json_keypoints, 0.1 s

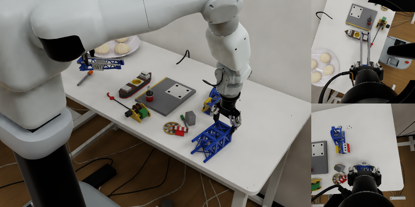R 487 -410 48, 14 6 -99, -14 -99 -8, 69. L 426 214 135, 6 -4 -100, -95 -31 -5, 49. Camera -436 -816 919, 62 49 -61, 62 -79 0
{"right": {"points": [470.8, -417.9, 166.6, 493.3, -366.7, 51.6, 481.2, -454.1, 44.4]}, "left": {"points": [418.7, 219.1, 254.7, 393.5, 203.1, 133.4, 458.8, 224.7, 136.6]}}

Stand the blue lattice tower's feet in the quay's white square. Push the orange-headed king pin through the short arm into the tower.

{"right": {"points": [470.8, -418.2, 166.7, 490.5, -387.0, 50.0, 483.9, -434.3, 46.1]}, "left": {"points": [437.3, 204.8, 244.7, 435.7, 201.0, 124.1, 460.0, 199.2, 126.4]}}
